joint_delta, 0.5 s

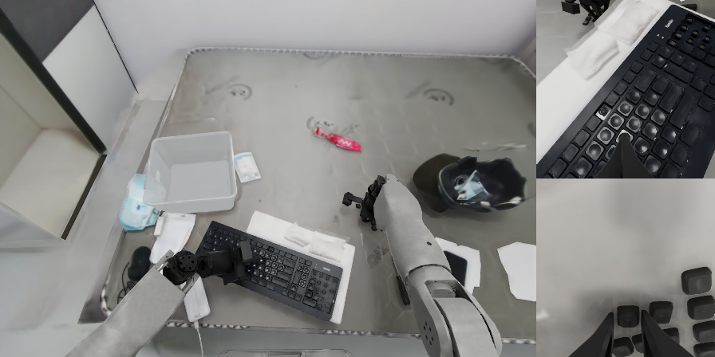R joints -22 -8 2 48 76 -15 69, 599 -310 14, 0 0 -100, 93 -36 0, 22. L joints -13 39 -24 -107 0 8 43, 388 96 196, 26 -78 -56, -96 -24 -12, 0. Torso joints -392. Base. Camera 160 60 926, 56 0 -83, -1 -100 0

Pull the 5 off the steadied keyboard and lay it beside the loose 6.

R498503498499498502500499 B500500500
